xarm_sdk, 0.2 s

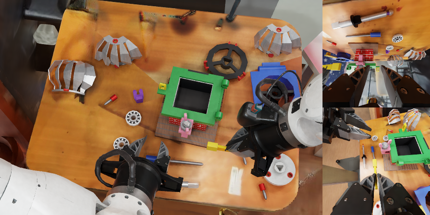R 350 -124 112, 5 53 -85, 95 -28 -12, 5. L 365 29 115, 81 -21 -55, 26 97 1, 29. Camera 95 19 924, 39 -1 -92, -2 -100 0
right.set_servo_cartesian([350.2, -124.3, 112.0, -172.1, -31.1, 69.7])
right.set_gripper_position(56)
left.set_servo_cartesian([365.3, 28.7, 114.6, 178.6, 56.6, 163.9])
left.set_gripper_position(304)

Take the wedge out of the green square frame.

right.set_servo_cartesian([344.5, -132.5, 98.7, -172.4, -31.7, 73.8])
right.set_gripper_position(0)
left.set_servo_cartesian([365.3, 28.9, 114.5, 178.7, 56.6, 163.9])
left.set_gripper_position(310)
